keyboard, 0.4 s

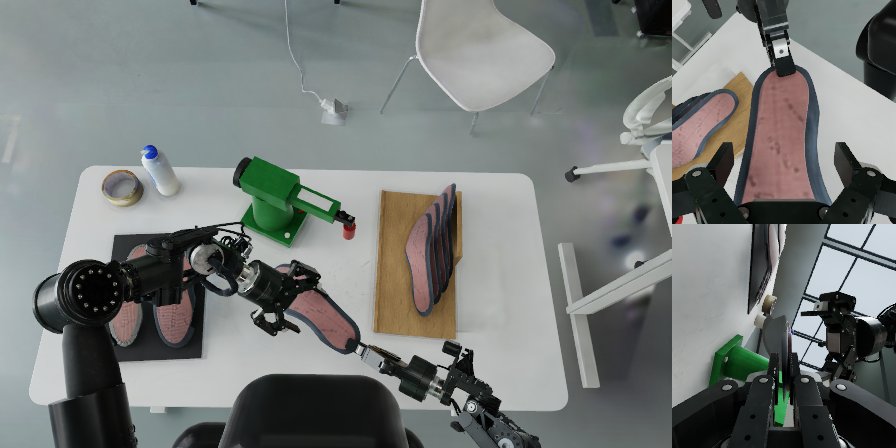R 55 1015 178, -87 14 47, -27 -94 -22, 11. L -26 993 238, 69 68 -22, -60 38 -70, 87. Camera 1179, 2 92 40, 100 -2 0

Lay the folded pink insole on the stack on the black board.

R> x11 L> d10 f11 s3
